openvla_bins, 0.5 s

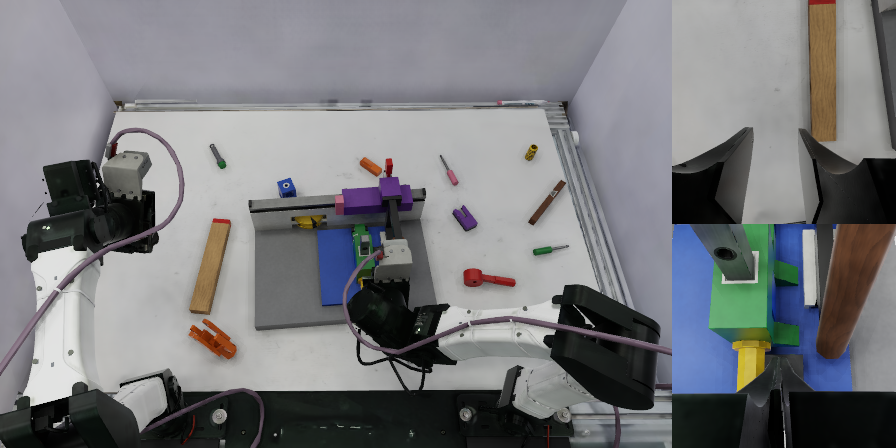R 82 118 960, -9 -51 85, 100 -4 7, 0. L -336 18 871, 10 -15 98, 99 13 -8, 35. Camera 954, 0 -52 -86

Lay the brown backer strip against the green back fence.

130 128 108 128 128 128 0 128 128 128 128 128 128 102
